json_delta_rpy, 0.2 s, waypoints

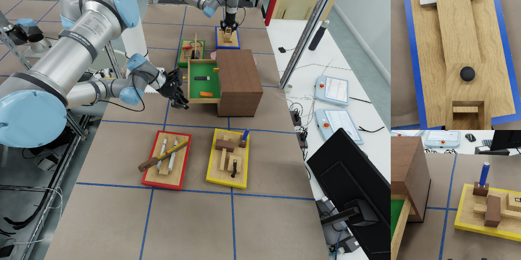R 344 -472 276, 62 4 -79, 7 -100 0, 37. L 602 420 148, 2 11 -99, 99 -14 0, 50. Camera 415 -1131 1006, -2 57 -82, 100 5 1

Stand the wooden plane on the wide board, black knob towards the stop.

{"right": {"position": {"x": 0.0, "y": 0.2, "z": 0.1}, "grip": 0.41}, "left": {"position": {"x": 12.5, "y": 101.2, "z": -31.5}, "rotation": {"roll": -0.7, "pitch": 0.3, "yaw": 5.5}, "grip": 0.11}}
